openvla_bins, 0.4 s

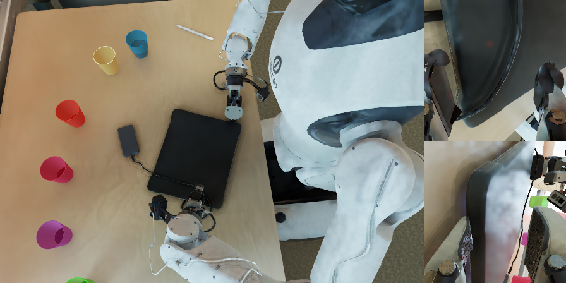R 74 -80 1052, -4 100 -6, -4 -6 -100, 43. L -45 174 952, 12 -29 95, 17 -94 -30, 61. Camera 993, 0 -35 -94

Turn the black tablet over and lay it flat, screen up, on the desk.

128 130 128 146 125 132 119 128 128 128 129 129 129 123
